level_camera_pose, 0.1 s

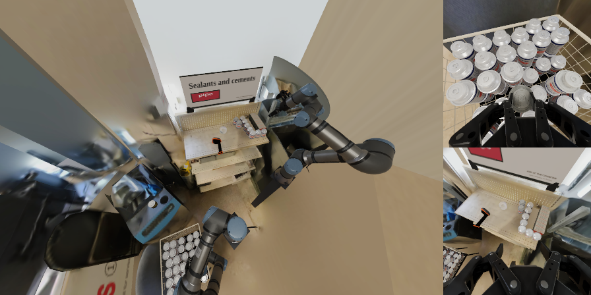R 408 646 798, -31 87 38, 77 0 63, 87. L -289 1612 -210, -47 88 0, 0 0 100, 42. Camera 1072, 0 81 58, 100 0 0
R602661449469587538577500563087 L428903198453588500500500600042

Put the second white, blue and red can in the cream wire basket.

L428904198454589500500500600027
